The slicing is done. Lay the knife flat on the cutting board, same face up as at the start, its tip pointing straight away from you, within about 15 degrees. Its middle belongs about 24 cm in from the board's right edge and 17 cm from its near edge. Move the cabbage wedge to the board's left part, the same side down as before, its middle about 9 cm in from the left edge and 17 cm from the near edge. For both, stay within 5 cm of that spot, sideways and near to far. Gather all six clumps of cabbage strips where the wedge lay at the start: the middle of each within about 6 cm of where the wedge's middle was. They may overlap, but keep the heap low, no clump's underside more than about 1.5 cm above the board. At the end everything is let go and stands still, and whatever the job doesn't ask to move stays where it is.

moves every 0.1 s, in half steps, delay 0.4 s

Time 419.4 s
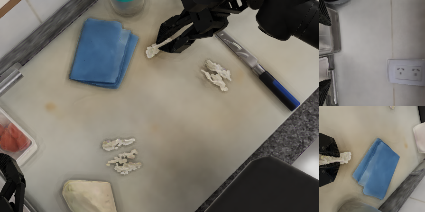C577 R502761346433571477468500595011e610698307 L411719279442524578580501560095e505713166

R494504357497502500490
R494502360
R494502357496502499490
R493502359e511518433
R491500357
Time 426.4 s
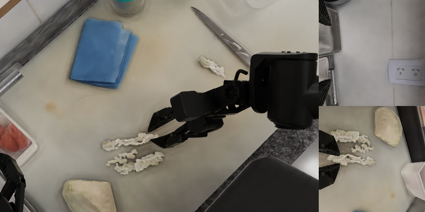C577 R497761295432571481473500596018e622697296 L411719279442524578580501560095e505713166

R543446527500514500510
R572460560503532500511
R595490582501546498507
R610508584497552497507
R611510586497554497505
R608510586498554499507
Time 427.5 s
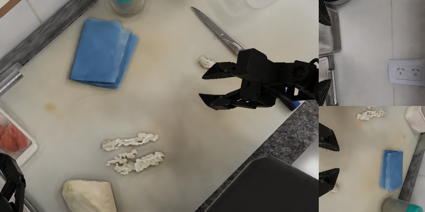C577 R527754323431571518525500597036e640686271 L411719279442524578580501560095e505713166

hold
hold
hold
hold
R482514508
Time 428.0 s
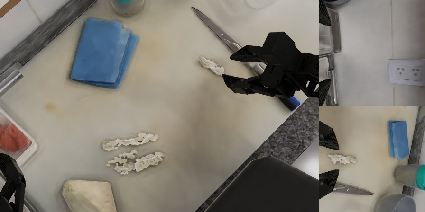C577 R538754332436571531544500590041e639686259 L411719279442524578580501560095e505713166

R463530515
R462534517
R473532513
R486518507500500500460
R495504503500500500460
R496498505502500501468
R497498503502500501487
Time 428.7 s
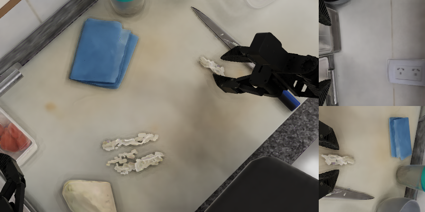C577 R534760334437571531544500590041e636690262 L411719279442524578580501560095e505713166

R499500502500500500493
R499498502500500500493
R497498500500500500493
hold
hold
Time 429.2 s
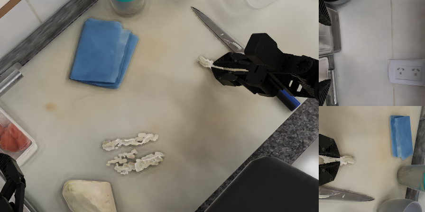C577 R533762335437571531544500590008e635692263 L411719279442524578580501560095e505713166

R488468487499492502493
R477438472499486502493
R450452438503470500493
R426484405503458500493
R414500386500450500493
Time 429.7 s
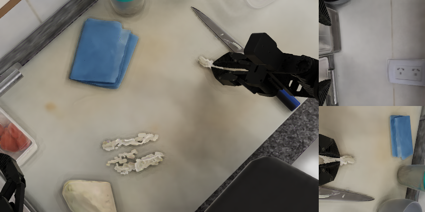C577 R532761334437571530543500590008e635692264 L411719279442524578580501560095e505713166

R413498390500450500493
R414498394500450500493
R411496394502450501493
R419498407502456501493e437536567
R426498415502460501493e430538556
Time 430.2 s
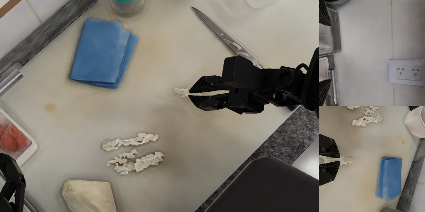C577 R517755314430571509514501599008e635691275 L411719279442524578580501560095e505713166

R449516448502476501493
R471532478502488501493
R491528495500496500514
R498510499500498500513
R499502502500500500511
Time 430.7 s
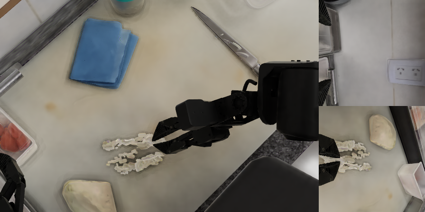C577 R498756290432571482476501597008e624697292 L411719279442524578580501560095e505713166

hold
hold
hold
hold
R514476512502502501515
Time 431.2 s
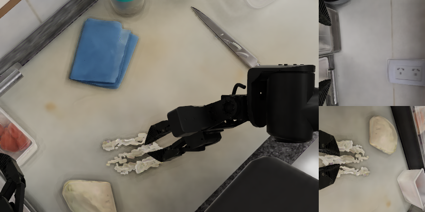C577 R496759288432570480473501596018e621699294 L411719279442524578580501560095e505713166

R524452524502502501515
R531444556499506504536
R532446583499510507529
R537454598499514507540
R535458594499514507531
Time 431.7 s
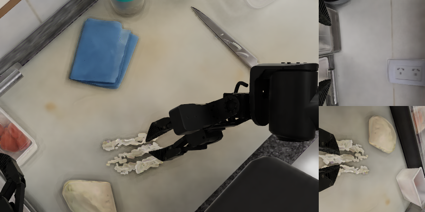C577 R497756289431570481473500596026e622697294 L411719279442524578580501560095e505713166

R531470577499512504534
R523478559500508503522
R512488529500504503513
R506498511500502500505e501504490
R504502498
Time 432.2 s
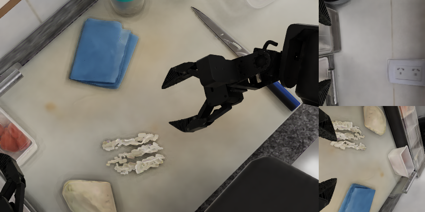C577 R504743309425565486482500598076e631690293 L411719279442524578580501560095e505713166

hold
hold
hold
hold
hold
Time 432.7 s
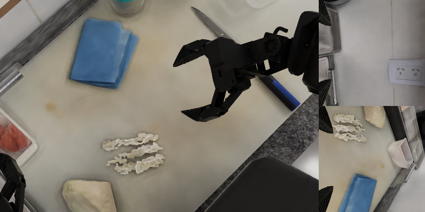C577 R506741314425564488484501599095e632690292 L411719279442524578580501560095e505713166

hold
hold
hold
hold
hold
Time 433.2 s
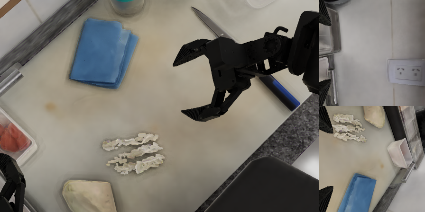C577 R506741314424564488484500599095e632690292 L411719279442524578580501560095e505713166

hold
hold
hold
hold
hold
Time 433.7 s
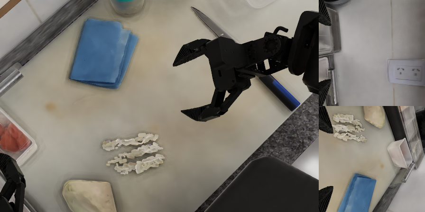C577 R506741314424564488484500599095e632690292 L411719279442524578580501560095e505713166

hold
hold
hold
hold
hold
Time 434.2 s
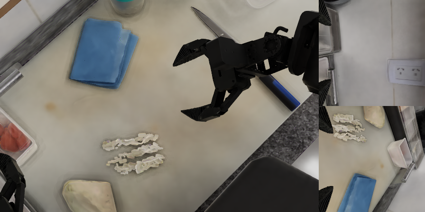C577 R506741314424564488484500599095e632690292 L411719279442524578580501560095e505713166

done
